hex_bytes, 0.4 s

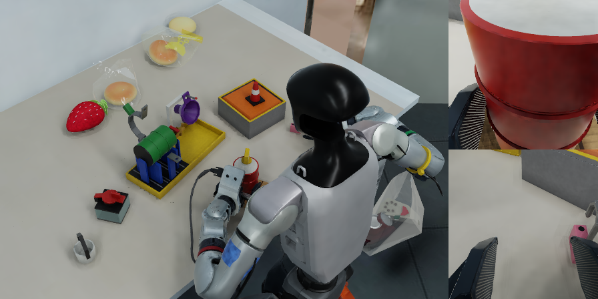R 223 1027 1077, -91 38 17, 19 0 98, 49. L 52 1039 905, 46 22 86, 88 -2 -47, 65. Camera 1089, 0 72 70, 100 0 0

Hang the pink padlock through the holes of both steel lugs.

77092B7E079580983064D8048028058008008005F9
